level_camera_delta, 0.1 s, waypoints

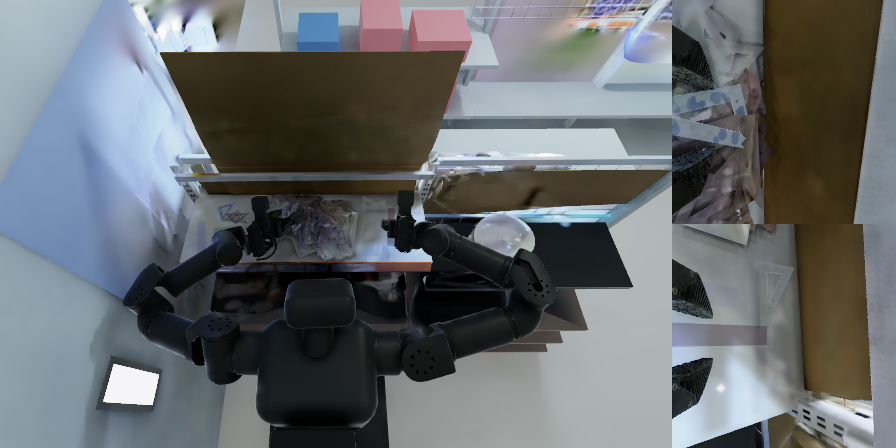R 207 1090 605, 4 80 60, 100 1 -7, 39. L -183 1130 674, 28 57 77, 96 -22 -18, 55. Camera 1161, 0 88 48, 100 0 0

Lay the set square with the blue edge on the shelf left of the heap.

R499500499499500500501 L498500496499501500487
